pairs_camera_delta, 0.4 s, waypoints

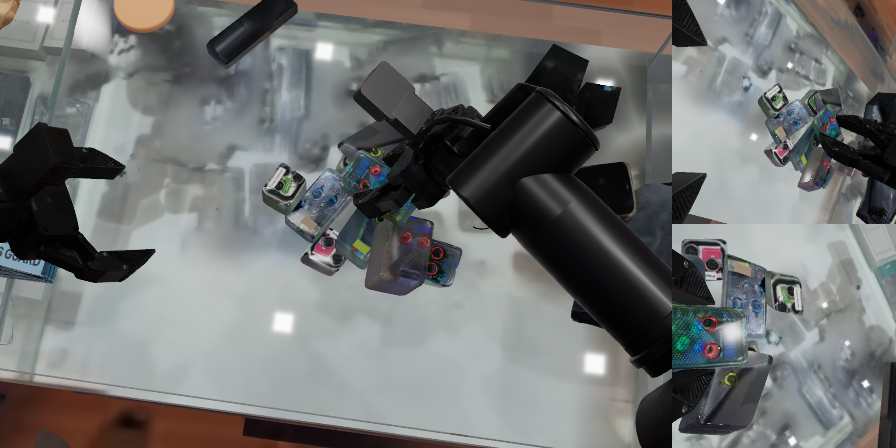R 52 -52 1072, -38 9 92, 59 -74 31, 58. L -219 -12 969, 62 -1 78, 38 88 -29, 103. Camera 1061, 0 -32 -95

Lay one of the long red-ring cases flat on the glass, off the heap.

R: position x=+1 y=-9 z=-23 rotation rx=+0.2 ry=-0.1 rz=+0.2 grip=-6 | L: position x=+0 y=+0 z=+0
